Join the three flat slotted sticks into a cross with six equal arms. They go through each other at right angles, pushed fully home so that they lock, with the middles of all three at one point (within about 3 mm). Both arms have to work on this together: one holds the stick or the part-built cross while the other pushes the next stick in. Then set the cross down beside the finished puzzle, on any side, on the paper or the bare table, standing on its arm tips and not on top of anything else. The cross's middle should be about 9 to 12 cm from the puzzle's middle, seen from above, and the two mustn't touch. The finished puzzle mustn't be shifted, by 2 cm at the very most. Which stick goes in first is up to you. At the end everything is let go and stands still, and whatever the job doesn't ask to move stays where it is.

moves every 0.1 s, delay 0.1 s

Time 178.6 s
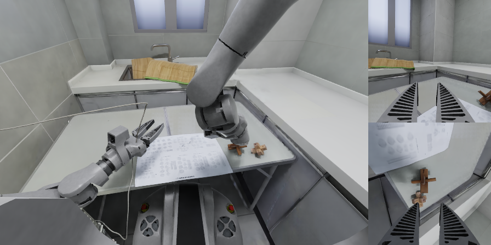C536 R564603370553567553491443581050e556478318 L473596382551498586586499449045e383543272 E500536

hold
hold
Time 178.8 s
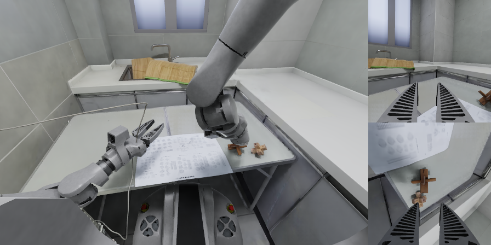C536 R564603370553567553491443581050e556478318 L473596382551498586586499448045e383543272 E500536

done
